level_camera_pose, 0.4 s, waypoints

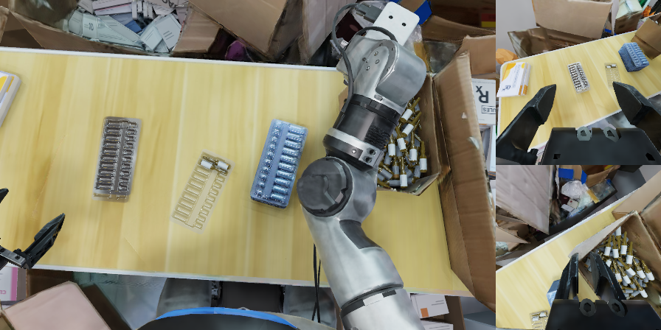R 184 616 283, 26 90 34, 83 -2 -56, 14. L -281 545 65, 35 58 73, 91 -4 -41, 81. Camera 753, 0 98 22, 100 0 0
R546654321526590534583498444014 L430636266535558573591496459081

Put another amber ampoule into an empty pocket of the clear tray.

R556660311523594523573499431015 L430636266535558573591496459082
